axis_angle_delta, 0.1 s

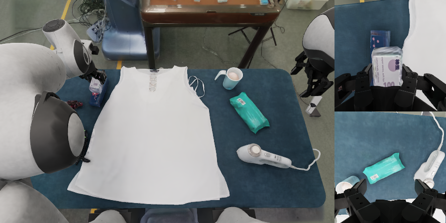R 466 -444 306, -5 -1 -100, -100 -2 5, 85. L 624 340 113, 2 -2 -100, -15 -99 2, 47. Camera 151 3 837, 39 0 -92, -2 -100 -1

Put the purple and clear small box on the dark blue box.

right position: 0.0 0.0 0.0
left position: -0.2 1.6 -1.5; rotation: 0.00 0.40 -0.92 3.8; gripper: 0.7
